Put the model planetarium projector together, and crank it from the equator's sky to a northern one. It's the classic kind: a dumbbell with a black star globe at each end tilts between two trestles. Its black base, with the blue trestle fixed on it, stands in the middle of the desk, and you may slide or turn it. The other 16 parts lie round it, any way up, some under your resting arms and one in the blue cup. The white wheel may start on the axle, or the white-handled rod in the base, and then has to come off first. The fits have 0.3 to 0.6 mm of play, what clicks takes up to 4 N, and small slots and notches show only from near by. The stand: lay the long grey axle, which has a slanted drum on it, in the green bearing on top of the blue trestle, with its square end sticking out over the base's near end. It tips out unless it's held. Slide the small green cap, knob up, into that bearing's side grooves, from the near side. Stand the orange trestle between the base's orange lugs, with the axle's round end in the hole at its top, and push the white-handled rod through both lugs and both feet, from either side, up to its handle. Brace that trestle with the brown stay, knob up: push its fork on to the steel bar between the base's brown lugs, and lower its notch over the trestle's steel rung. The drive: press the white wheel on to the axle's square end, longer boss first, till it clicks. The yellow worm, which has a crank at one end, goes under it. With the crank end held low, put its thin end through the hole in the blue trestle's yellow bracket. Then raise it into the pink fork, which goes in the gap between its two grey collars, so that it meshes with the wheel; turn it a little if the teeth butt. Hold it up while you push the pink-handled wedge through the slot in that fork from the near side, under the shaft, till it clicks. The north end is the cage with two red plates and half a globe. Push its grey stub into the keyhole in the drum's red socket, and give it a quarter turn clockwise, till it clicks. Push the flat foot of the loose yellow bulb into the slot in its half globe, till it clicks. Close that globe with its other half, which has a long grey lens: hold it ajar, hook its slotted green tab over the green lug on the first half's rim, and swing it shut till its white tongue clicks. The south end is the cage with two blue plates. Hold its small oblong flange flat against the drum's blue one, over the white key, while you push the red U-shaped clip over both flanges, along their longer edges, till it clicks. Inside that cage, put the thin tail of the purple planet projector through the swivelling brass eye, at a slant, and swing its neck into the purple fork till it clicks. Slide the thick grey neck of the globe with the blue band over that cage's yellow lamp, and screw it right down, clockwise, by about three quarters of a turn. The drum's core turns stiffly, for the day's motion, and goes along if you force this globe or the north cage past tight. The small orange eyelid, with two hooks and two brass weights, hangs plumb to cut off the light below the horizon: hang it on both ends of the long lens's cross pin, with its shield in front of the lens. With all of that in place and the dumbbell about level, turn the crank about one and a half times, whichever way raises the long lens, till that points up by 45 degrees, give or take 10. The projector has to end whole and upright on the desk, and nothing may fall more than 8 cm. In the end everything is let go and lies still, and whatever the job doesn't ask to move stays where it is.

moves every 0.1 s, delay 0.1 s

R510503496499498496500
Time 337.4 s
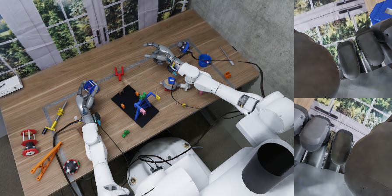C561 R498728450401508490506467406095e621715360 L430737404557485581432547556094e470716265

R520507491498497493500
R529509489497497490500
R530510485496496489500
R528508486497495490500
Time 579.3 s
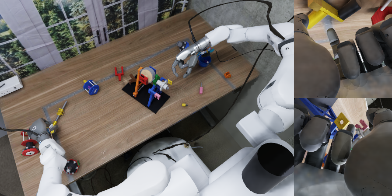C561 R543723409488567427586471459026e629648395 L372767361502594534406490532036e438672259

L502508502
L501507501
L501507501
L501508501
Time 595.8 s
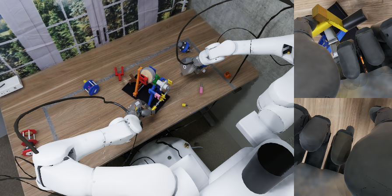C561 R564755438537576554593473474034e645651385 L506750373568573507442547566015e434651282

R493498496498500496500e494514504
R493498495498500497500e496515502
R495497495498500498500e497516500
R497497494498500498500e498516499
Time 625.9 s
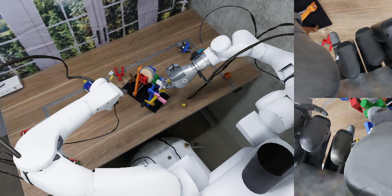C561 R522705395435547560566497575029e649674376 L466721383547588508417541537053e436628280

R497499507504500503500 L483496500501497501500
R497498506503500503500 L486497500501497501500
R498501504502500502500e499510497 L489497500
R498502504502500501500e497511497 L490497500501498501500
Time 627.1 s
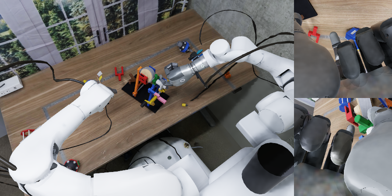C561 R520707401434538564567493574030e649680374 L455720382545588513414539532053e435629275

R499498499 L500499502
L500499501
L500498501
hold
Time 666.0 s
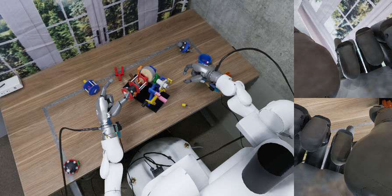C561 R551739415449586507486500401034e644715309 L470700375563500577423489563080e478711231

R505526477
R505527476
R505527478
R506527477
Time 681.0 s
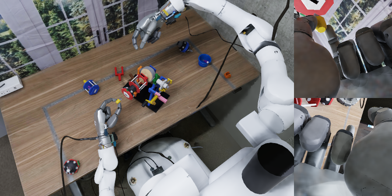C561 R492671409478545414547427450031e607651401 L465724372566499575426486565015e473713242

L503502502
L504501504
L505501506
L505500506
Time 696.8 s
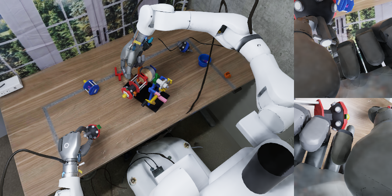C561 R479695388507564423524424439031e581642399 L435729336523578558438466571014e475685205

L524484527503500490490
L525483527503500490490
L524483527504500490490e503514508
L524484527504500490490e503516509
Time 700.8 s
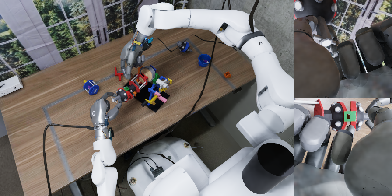C561 R479695388507564423524424439031e581639398 L466715373554546570425488565014e477705222

hold
L500501500
L500502500
L500503500
L500502501
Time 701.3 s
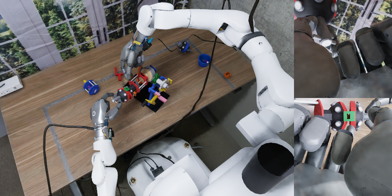C561 R479696388507564423524424439031e581639398 L466716373554546570425488565014e477705222

L500502501
L500502501
L500502500
L500502500
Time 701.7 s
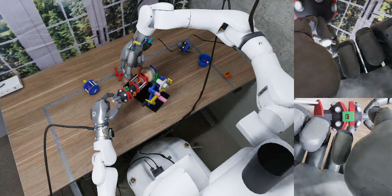C561 R479696388507564423524424439031e581639398 L466717373554546570425488565014e477705222

L499502500
L500502500
L500502501
L500502501
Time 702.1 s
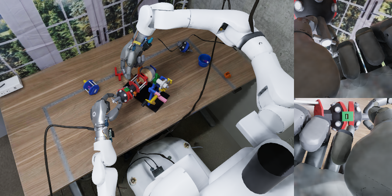C561 R479696388507564423524424439031e581639398 L466718373554546570425488565014e477706222

hold
hold
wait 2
L500503500503501497490
L499505500506501495490
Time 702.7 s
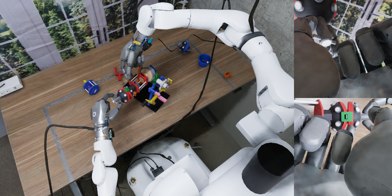C561 R479696388507564423524424439031e581639398 L466718373555545570425488566014e477706223

L499509501507501493490
L500510502508501492490
L500507501505501495490
L500507502504501494490
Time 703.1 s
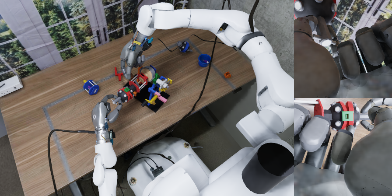C561 R479696388507564423524424439031e581639398 L466720374559533574426488566014e479710227

L500506502507501493490
L500507502505500495490
L500506502504501495490
L500504502506501494490
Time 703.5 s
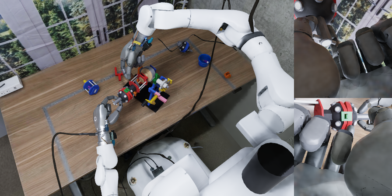C561 R479696388507564423524424439031e581639398 L466722374562522575425489566014e481713231

L500506503506501494490
L500506503505501495490
L500504502505500496490
L500503502504500496490
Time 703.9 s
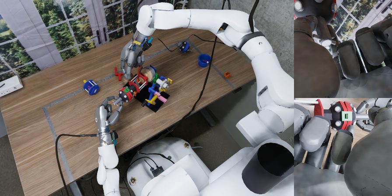C561 R479696388507564423524424439031e581639398 L467723375565511575426489566014e482716236

L500503502503500497490
L500503502503501497490
L500502501503501497490
L501502501503500497490
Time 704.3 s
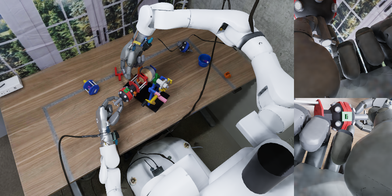C561 R479696388507564423524424439031e581639398 L467725375566504575425489566014e484718241

L501501502503500497490
L501501502503501497490
L500501502503501498490
L500502502503500498490
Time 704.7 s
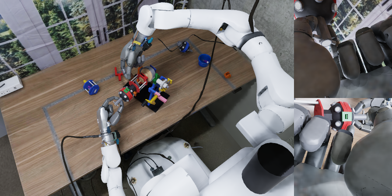C561 R479696388507564423524424439031e581639398 L467725376566499575425489566014e484720244

L500502501503500497490
L501502501502501497490
hold
hold
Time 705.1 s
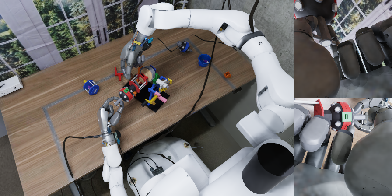C561 R479696388507564423524424439031e581639398 L467726376566494575425489566014e485721247

hold
hold
L500500500500500500521
L500500500500500500521
L500500500500500500514
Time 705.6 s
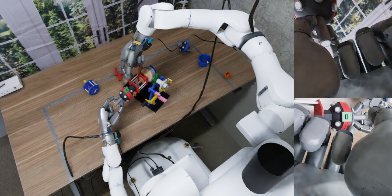C561 R479696388507564423524424439031e581639398 L467726376566494575425489566022e485721247

hold
hold
hold
R510498508501500501500 L497494496
R520497516501500503500 L495489493
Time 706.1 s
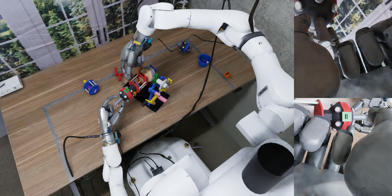C561 R479695388507564423524424439031e583639399 L467725376567494574425489566030e485720247

R527498523502500505500 L490486490499499500500
R527499522503499507500 L487487490498499499500
R527499522504498507500 L485487489498498498500
R518499513503499504500 L491492493
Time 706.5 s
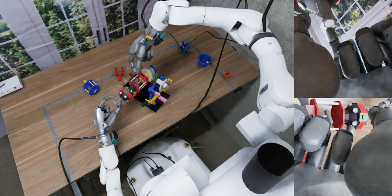C561 R490695397502567426530428437031e596641401 L463720373565494575424492565030e483718241

R517501514503499505500e526511500 L486499497496497497500
R522502519504498507500e534515499 L478503500493495494500
R528504526504500508500 L474503500492494494500
R517501513502499505500 L484501500495496496500
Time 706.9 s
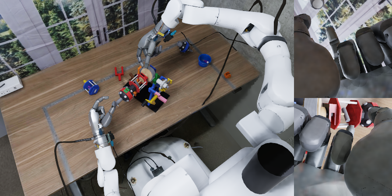C561 R500696406497571430537436433031e610645401 L455720372560496580420503560030e482716236

R517503514503499505500 L485502502495496496500
R521504519505498508500 L482505504493494494500
R527507527506500509500 L478506504492493493500
R517504514503500505500 L487502502496496496500
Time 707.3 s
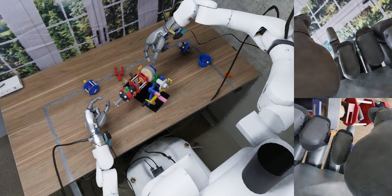C561 R507697413491574433543443431031e621648398 L448722374555499584417513555030e482714233

R516506514504499505500 L487502503496496496509
R519508520506498508500 L483505506493494494509
R525513528507499509500e528515486 L481505507492494493505
R516509517504500505500e517512491 L489501504496497496500
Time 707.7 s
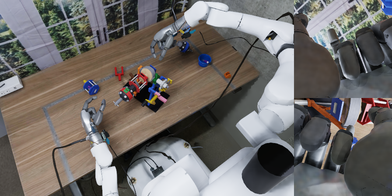C561 R514700420485578439550452428031e631650394 L442725376549502587415524547038e481714232

R513512516505500506500 L488501505495496496511
R514515520508498509500 L483504508493493494511
R519522525508498508500 L483502509493493494505e500503506
R513528521508497508500 L484502511493494493511
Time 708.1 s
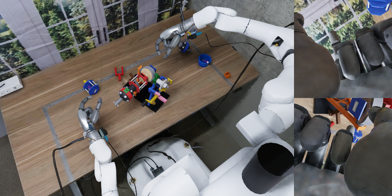C561 R520705428478581446556466425031e637655390 L437728378543507590414535538048e480713232

R507533518508497508500 L484502512492493493511
R506534515507497507500 L485501512493493494505
R499534510507496506500 L488500513493494494512
R492535506506495505500e487526502 L488502514493494493511
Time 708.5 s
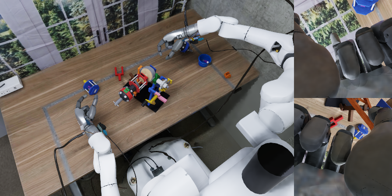C561 R522717435470584455563482425031e638661389 L431731383535514593416548525061e479715237

R489537503506495505500e483529503 L488500515493494493505
R493522504503498503500 L493498510496496496500
R491520502502498502500 L495498511496496497511
R484523501504496503500 L493504513494495494511
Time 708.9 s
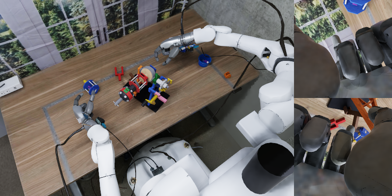C561 R518729436468586459568491428031e633669390 L427732387529520594419557514071e477717244

R481531497503495503500 L493503516493495493505
R490522499502497501500 L494499511496496496500
R489520498501497501500 L495500512496496496500e503505527
R482523496501496502500 L494506515493494494500
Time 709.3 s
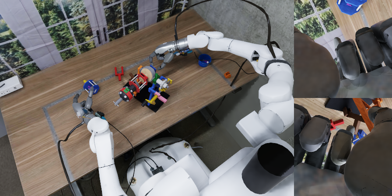C561 R512738435468586461573496432031e624676392 L425734392525526593423564503078e477718254

R477529492501495501500 L492504518493493493500
R488520497 L495498513496496496500
R489517496501499500500e485513497 L496501517494495494500
R483521494501499501500e479516496 L494508523490492491500
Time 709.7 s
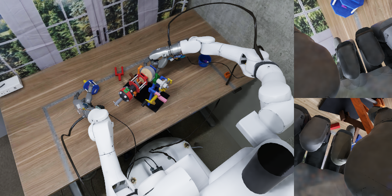C561 R504747433469586460577498436031e614681393 L423737397520533592429569491078e478719269

R482520489 L497505532489491489500
R490513494500499500500 L497502532490491490500
R496507499 L498499523494494493500e514486552
R496506497 L499500518496496494500e515486541
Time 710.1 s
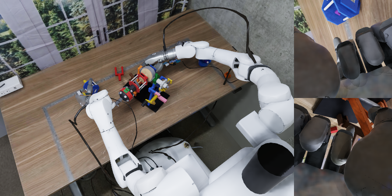C561 R499754429468586460578499437031e608685391 L422741407515545588440575472078e482715292

R497505499 L501503515496495494500
R497505498 L503502516496496494500
R498506498 L501502512496497496500
R499504498 L498501506498498498500
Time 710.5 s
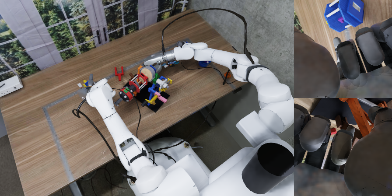C561 R497755429468586460578499437031e606686391 L423742413513549586447577464078e487710305

R500504499 L500501505498498498500e509492515
R499505499 L500502505498498498500e511491517
R499505498 L506501509499499497500
R499505497 L504502507498498497500
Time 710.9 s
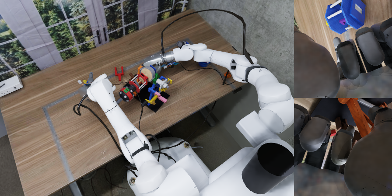C561 R497757428468586460578499437031e606687391 L423743416512551585450577461078e489706312

R499505498 L502502506498498498500
R499504499500500500467 L500500504
R500502500500500500467
R501501500500500500492 L498501498
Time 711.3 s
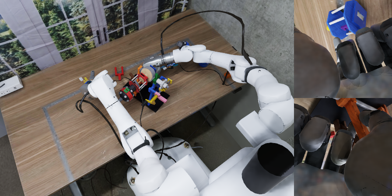C561 R496758427468586460578499437010e605687390 L424743417512552584452578459078e490704315

R501501500500500500492 L498501498
R501501500500500500492 L498501498
L498500498
L498500498
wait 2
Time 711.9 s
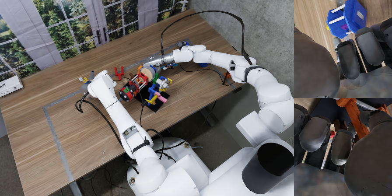C561 R496758427468586460578500437010e605688390 L424743417512552584452577459078e490704315

hold
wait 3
R502501501
R503501502500502500492
R506501505500504500492
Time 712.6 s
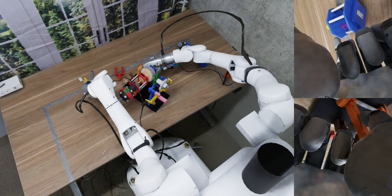C561 R496758427468586460578500437010e605688390 L424743417512553584452577458078e490704315

R509501507500505499492
R512501509500506499492
R513500511500508499492 Le506497505
R514501512500508500492 Le507497505
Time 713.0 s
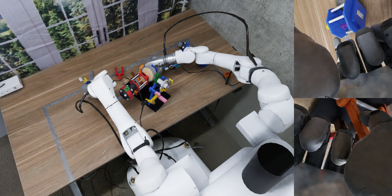C561 R500758429465586462573499431010e612687390 L422744416511554584451576457078e491704315

R513501512500508500492 L504499504
R513501512500508499492 L502499503
R514501512500509499492
R515501513500509499492
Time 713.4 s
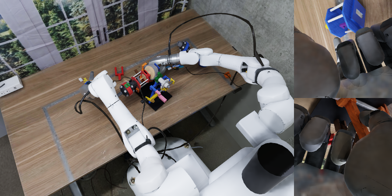C561 R503758432462585465567500426010e619687388 L423744417511553584452577458078e492703316

R515501513500508499492
R514501513501508499492
R514501513501509499492
R515501513500509499492
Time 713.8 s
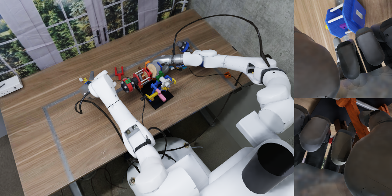C561 R508758435458586470558500419010e626686386 L424744417512553584452577458078e492703316

R515501513500509499492e515501493
R515501513500509499492e514501493
R516501514501509500492
R516501514501509499492 L497508498499500500500
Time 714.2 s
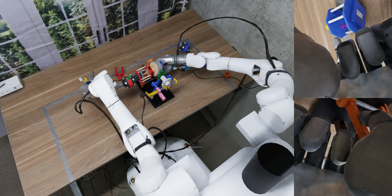C561 R512758437455585474549500413010e631686384 L424744417512553584452577458078e492703316

R516501513500509499492 L494516495497500501500e500501499
R516501513500508499492 L490527492495499502500e498501498
R515501513500508499492 L492530495496499501500
R511501510500506499492 L495523495496500501500
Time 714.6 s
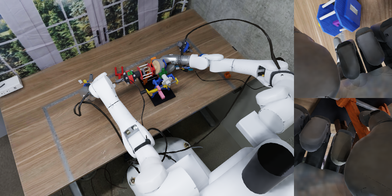C561 R517758440453585478541499409010e635684382 L420752415510556582451575455078e491703315

R510501510501506499492 L495519496496500501500
R511501510501506499492 L495518500496500501500
R510501510500505499492 L497513500497500501500
R509501509500504499492 L498509501498500501500
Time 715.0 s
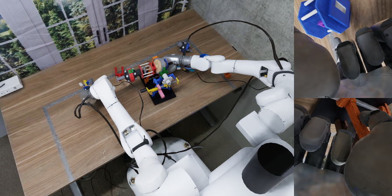C561 R518758441452585480537499407010e637684382 L419758415509560580451572451078e489703315

R509501509501504499492 L497509502498499501500
R508501509501504499492 L497507500
R507501508 L498506501
R506501508 L498507502
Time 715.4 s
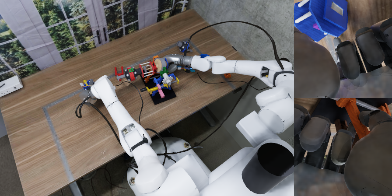C561 R520758441451585481535499406010e638683381 L418761416508561579451571450078e488701316

R506501508 L498507502
R506501508 L499506503
R506501508 L499505504
R506501508 L499505504
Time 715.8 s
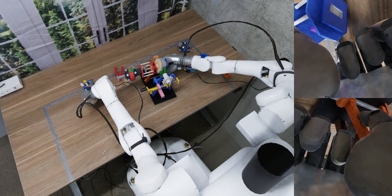C561 R520758441451585482535499406010e638683381 L418764417508561578451571449078e488700317

R506501508 L499503502
R506501508 L499501501499501501460
R506501508 L499500500500500501460
R506501508 L499500499500500501460
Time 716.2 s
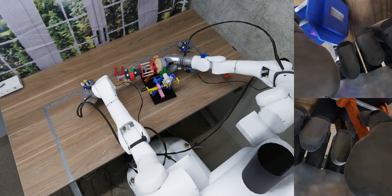C561 R520758441451585482535499406010e638683381 L418765418508561578450571450059e487699318

R506501508 L499502498499500500460
R506501508 L499500499499500500460
R506501508
R506501508
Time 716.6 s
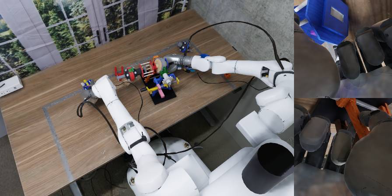C561 R520758441451585482535499406010e638683381 L418765418508562578450570450059e487699318

R506501508 L499500498
R506501508 L499500498
R506501508
R506501508
R506501508
R506501508
R506501508
R504501505500501499492
R502501503
R501500501500500500492
R501500501500500500520
R501500501500501500520
